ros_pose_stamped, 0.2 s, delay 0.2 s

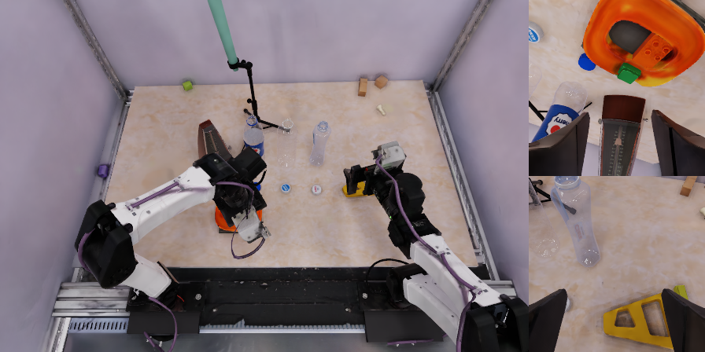R 308 -227 169, 94 27 -20, 27 -96 0, 87. L 242 111 135, 15 -12 -98, -46 87 -17, 57. Camera -170 12 966, 49 3 -87, 0 -100 -3
right_pose: {position: {x: 0.3080, y: -0.2270, z: 0.1691}, orientation: {x: -0.766, y: -0.108, z: -0.628, w: 0.086}}
right_gripper: {position: 0.0874}
left_pose: {position: {x: 0.2417, y: 0.1111, z: 0.1346}, orientation: {x: -0.245, y: 0.965, z: -0.074, w: 0.058}}
left_gripper: {position: 0.0575}

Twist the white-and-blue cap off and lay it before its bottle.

right_pose: {position: {x: 0.3082, y: -0.2270, z: 0.1696}, orientation: {x: -0.765, y: -0.107, z: -0.629, w: 0.086}}
left_pose: {position: {x: 0.2249, y: 0.1812, z: 0.1726}, orientation: {x: -0.325, y: 0.934, z: -0.105, w: 0.103}}
left_gripper: {position: 0.0583}
